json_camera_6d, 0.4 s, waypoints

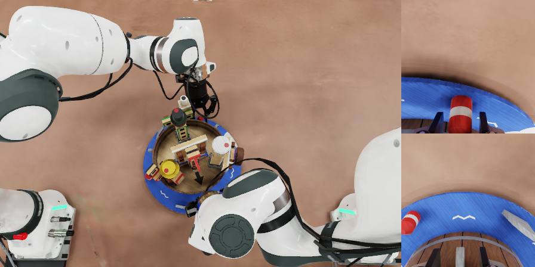R 18 195 712, -9 10 99, -93 34 -12, 44. L -1 -45 868, 12 79 60, 98 -19 6, 40. Camera 849, 0 -32 -95
{"right": {"position": [0.018, 0.195, 0.712], "rotation": [0.352, 0.934, -0.067, -0.932, 0.343, -0.118], "gripper": 0.044}, "left": {"position": [-0.001, -0.045, 0.868], "rotation": [-0.159, -0.580, 0.799, 0.980, -0.190, 0.057], "gripper": 0.040}}

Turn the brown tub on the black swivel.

{"right": {"position": [0.017, 0.196, 0.713], "rotation": [0.351, 0.934, -0.072, -0.932, 0.341, -0.119], "gripper": 0.044}, "left": {"position": [-0.002, -0.046, 0.870], "rotation": [-0.160, -0.584, 0.796, 0.980, -0.189, 0.058], "gripper": 0.040}}
